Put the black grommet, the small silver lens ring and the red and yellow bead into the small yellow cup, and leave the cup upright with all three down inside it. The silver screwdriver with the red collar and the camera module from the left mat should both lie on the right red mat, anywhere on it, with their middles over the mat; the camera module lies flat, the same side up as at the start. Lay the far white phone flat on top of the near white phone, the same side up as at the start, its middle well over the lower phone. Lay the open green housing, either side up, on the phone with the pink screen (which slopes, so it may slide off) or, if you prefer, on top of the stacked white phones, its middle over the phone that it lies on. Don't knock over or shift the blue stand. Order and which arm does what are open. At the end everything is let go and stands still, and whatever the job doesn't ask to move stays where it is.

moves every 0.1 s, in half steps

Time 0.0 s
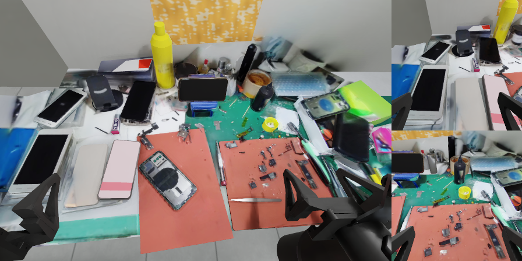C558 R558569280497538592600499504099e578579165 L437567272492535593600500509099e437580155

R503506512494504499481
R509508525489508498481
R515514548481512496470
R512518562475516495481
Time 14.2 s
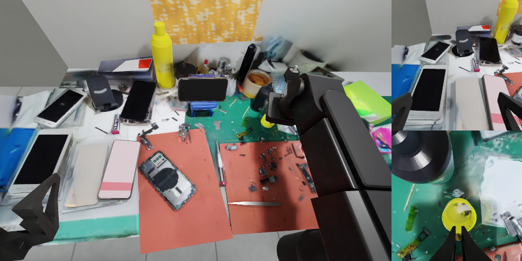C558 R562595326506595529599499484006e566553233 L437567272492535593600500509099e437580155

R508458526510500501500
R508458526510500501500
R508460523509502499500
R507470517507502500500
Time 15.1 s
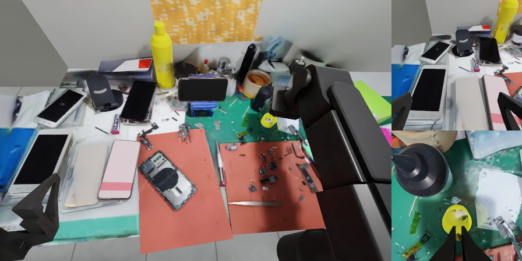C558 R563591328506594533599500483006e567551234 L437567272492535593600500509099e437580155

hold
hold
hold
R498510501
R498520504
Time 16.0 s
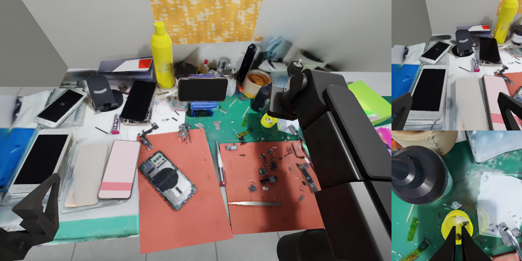C558 R563593330506594535599500483006e567551235 L437567272492535593600500509099e437580155

R496510498
R496510498
R496508498497498499514
R496506498497498499510
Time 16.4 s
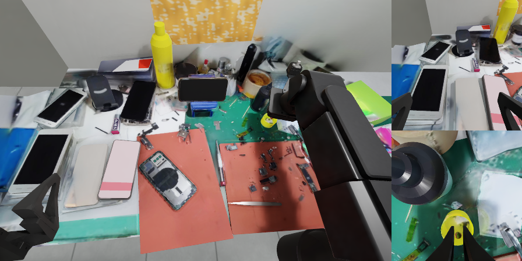C558 R563594330506594534599500483013e567551235 L437567272492535593600500509099e437580155

R497504499497500499505
R497502499
hold
hold
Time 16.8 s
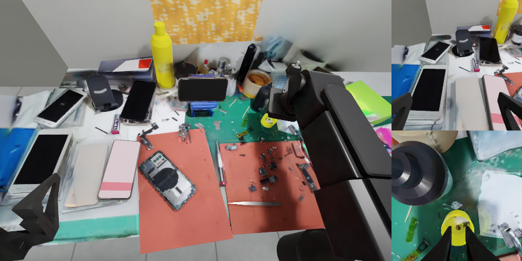C558 R563595330506594533599500483015e567550235 L437567272492535593600500509099e437580155

hold
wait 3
R499500498500500500540
R500500500500500500540
R500500500501500502527
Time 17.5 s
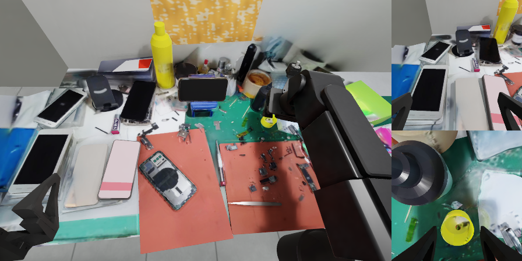C558 R563595330506594533599500483049e567550235 L437567272492535593600500509099e437580155

R500500500500500500507
hold
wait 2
R500508500
R498516501
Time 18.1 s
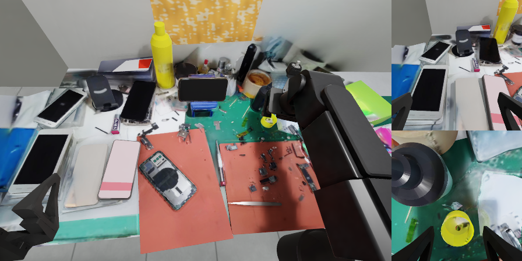C558 R563595330506594534599500483055e567550235 L437567272492535593600500509099e437580155

R499520498
R499522496
R499518498
R497518499
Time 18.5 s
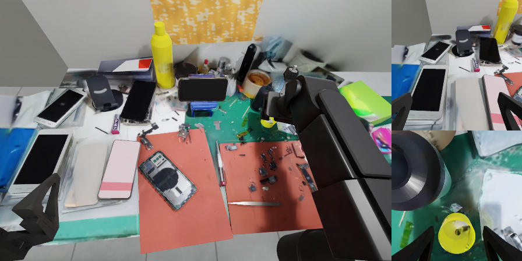C558 R564598330506594534599499483055e567550235 L437567272492535593600500509099e437580155

R499516498
R500508500
hold
R497498502
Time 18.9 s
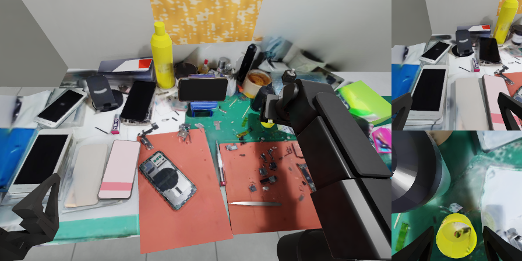C558 R564600329507594533599499483055e567550235 L437567272492535593600500509099e437580155

hold
R498498501501500502495
R498498501501500502495
R500500500501500502492
R500498500500500500492
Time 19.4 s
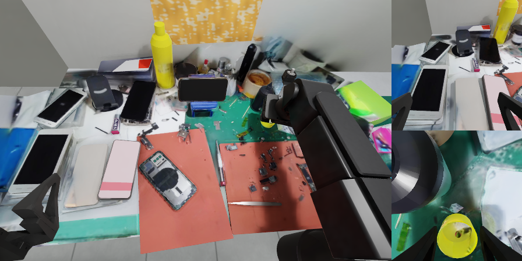C558 R563600329506594533599499483046e567550235 L437567272492535593600500509099e437580155

R501498502500500500492
R498498501502500499492
R500500500500500500493
R500500500500500500494
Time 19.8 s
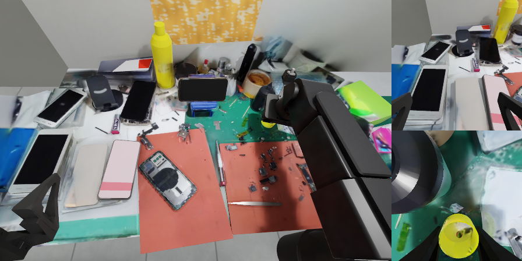C558 R563600330506594533599500483039e567550235 L437567272492535593600500509099e437580155

R502502499500500500495
R500500500500500500495
R501494494500500500506
R498488489
R499488488
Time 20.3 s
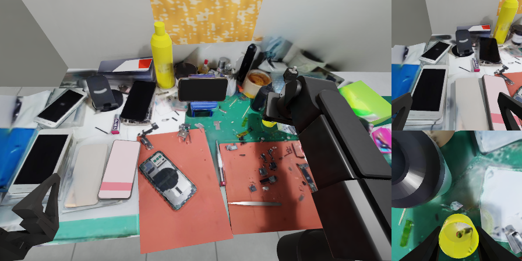C558 R563598329506594533599500483039e567551235 L437567272492535593600500509099e437580155

R501502483
R501510480
R501512483
R501512490
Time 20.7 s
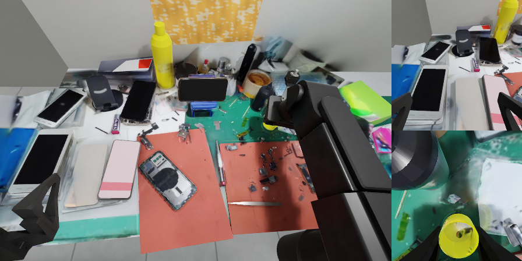C558 R564598327506594533599500483039e567554232 L437567272492535593600500509099e437580155

R500510493
R498508494
R498508494
R499506496
R498506494
R498508494
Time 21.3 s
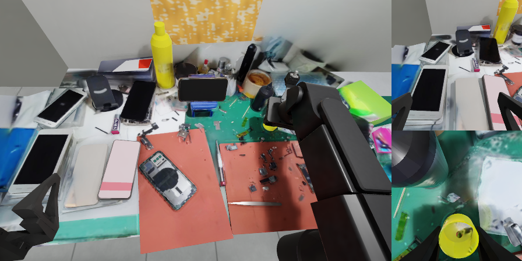C558 R564599326506594533599500483039e567554232 L437567272492535593600500509099e437580155

R499506496
R498502497
hold
hold
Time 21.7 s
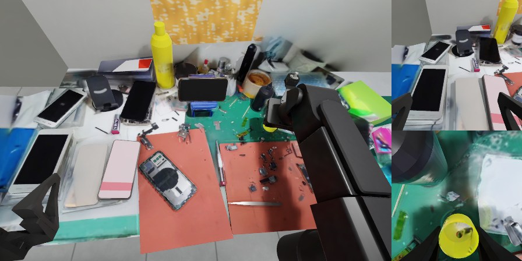C558 R564599326506594533599500483039e567555231 L437567272492535593600500509099e437580155

hold
hold
R497502499500500500514
R498500501500500500513
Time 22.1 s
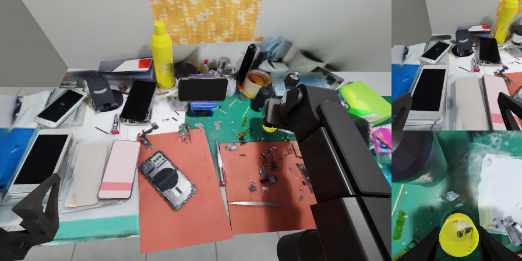C558 R564600326506594533599500483047e567555231 L437567272492535593600500509099e437580155

R497500499500500500508
hold
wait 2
R499478498
R499454498
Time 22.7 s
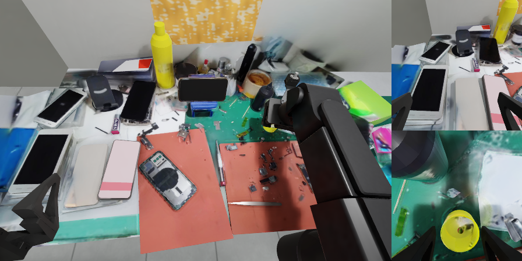C558 R564599325506595532599500483051e567555231 L437567272492535593600500509099e437580155

R501440494501508502500
R502440489498516501500
R500464486495524503500
R496486483492528506500
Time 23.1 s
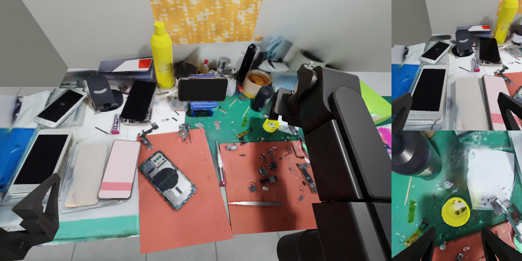C558 R564590322508596528596500472051e565555231 L437567272492535593600500509099e437580155

R496498479490530507500
R498498479490532507500
R498498479490532507500
R500496481490532507500
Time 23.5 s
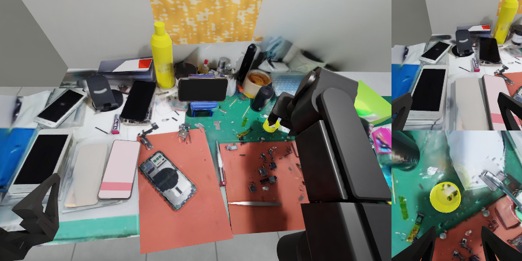C558 R564591315509598517585501447051e561556231 L437567272492535593600500509099e437580155

R500494486490532507495
R498498487487532506495
R498510489491520504492
R496518493495508503492
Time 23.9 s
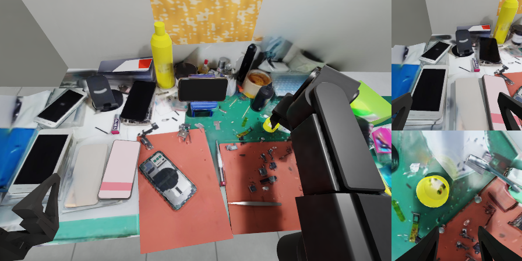C558 R564591312508599510574501433042e558555232 L437567272492535593600500509099e437580155

R499520491497504502492
R499520491497504502492
R499522488496504501492
R498526487494504502495
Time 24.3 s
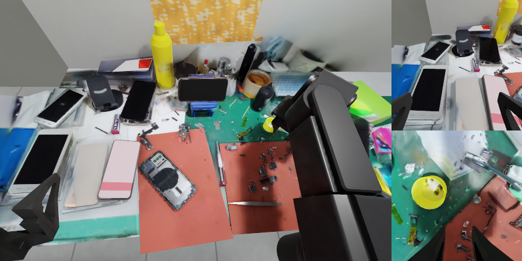C558 R564593312508599510572501431029e558555232 L437567272492535593600500509099e437580155

R497526488494502502500
R499524488
R499518491
R497514492
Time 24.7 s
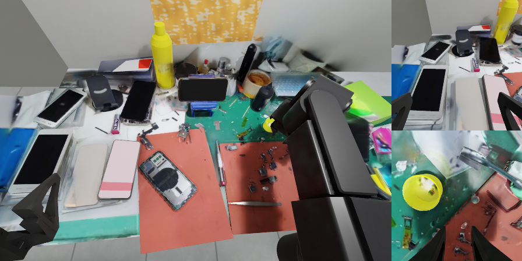C558 R564595310509599509572500430029e558556231 L437567272492535593600500509099e437580155

R497510495
R497510495
R498510497
R499510496
R498508497
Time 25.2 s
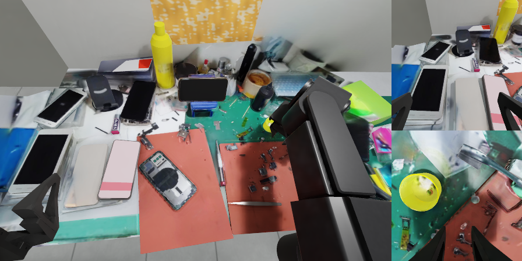C558 R564596310508599508572499430029e558556231 L437567272492535593600500509099e437580155

R499504498
hold
hold
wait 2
R501508490
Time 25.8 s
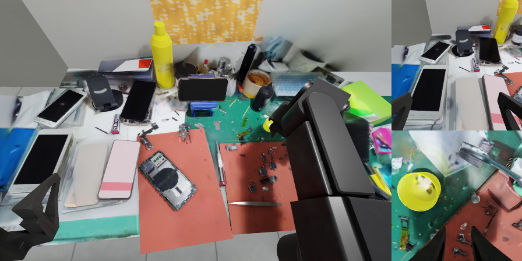C558 R564596310508599507572499430029e558556231 L437567272492535593600500509099e437580155

R502514482
R503516479
R502510492
R502502506
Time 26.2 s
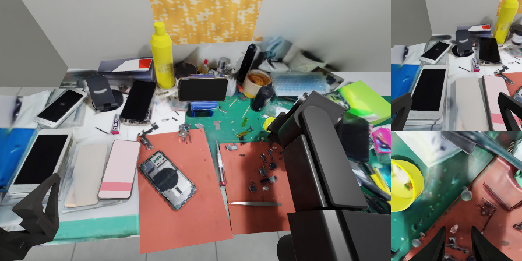C558 R564601306508600505571498430029e558559228 L437567272492535593600500509099e437580155

R501502509
R501504504
R498504504
R498506504
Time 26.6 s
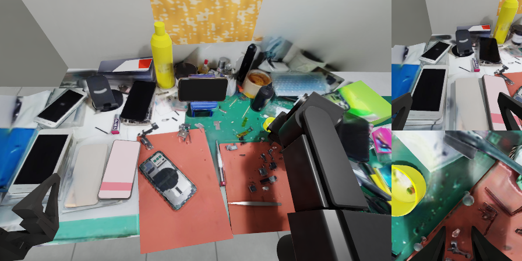C558 R564602307508599507571500430028e558559228 L437567272492535593600500509099e437580155

R497510502
R498512501
R497512499
R498512497
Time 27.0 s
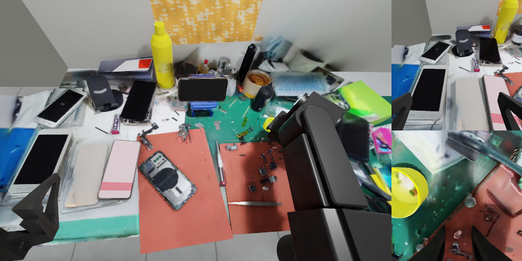C558 R564602307508599508571500430029e557559228 L437567272492535593600500509099e437580155

R498512497
R498512497
R498512497
R498512497
R498512497
R498512497
R498512497
R498512497
R498512497
R498512497
R498512497
R498512497497500499495
R498512497497500499495
R497512495497500499492
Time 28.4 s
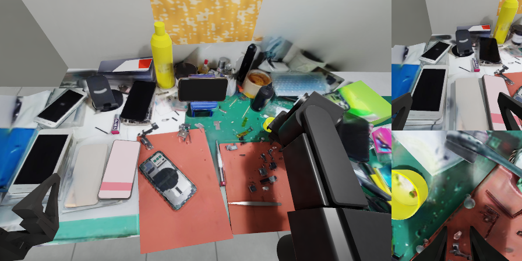C558 R565602308508599509570500429025e557559228 L437567272492535593600500509099e437580155

R496510493497498499492
R496510493497498499492
R496510493497498499492
R496510493497498499493
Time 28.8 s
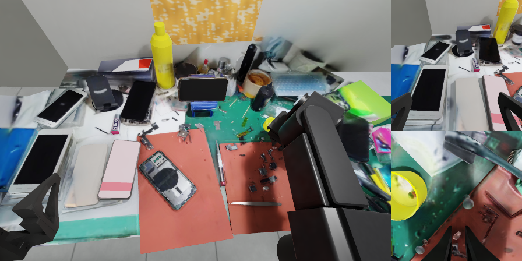C558 R565602307508599509570500429013e557559228 L437567272492535593600500509099e437580155

R494510494497498499494
R494510494498498501495
R494510494497498502495
R494510494497498502495
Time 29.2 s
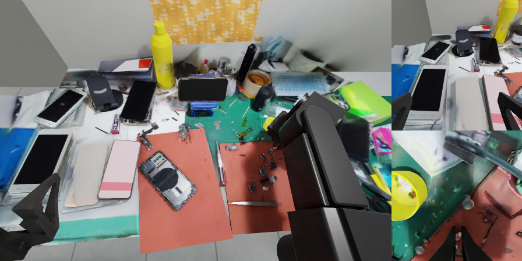C558 R565602308508599509570500429006e557559228 L437567272492535593600500509099e437580155

R494508494497498499495
R496508493497498499495
R496482493502498496506
R497456495506498491500
R501430512518494483500
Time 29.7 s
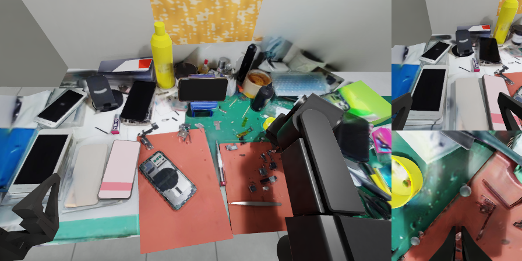C558 R563601305510599507572498430006e557560226 L437567272492535593600500509099e437580155

R507402539527490480500
R510412548524478486500
R509440547519466492500
R518462548516466495500
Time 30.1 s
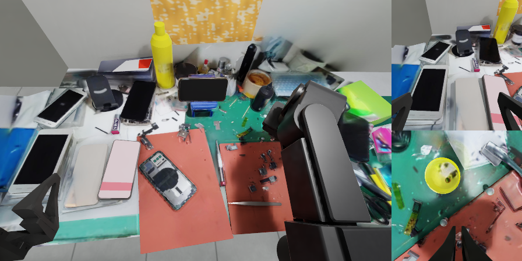C558 R559593311511598519585501447006e557560226 L437567272492535593600500509099e437580155

R530466549516468492500
R539472548513470491500
R535472546511476491500
R531474539509482492500
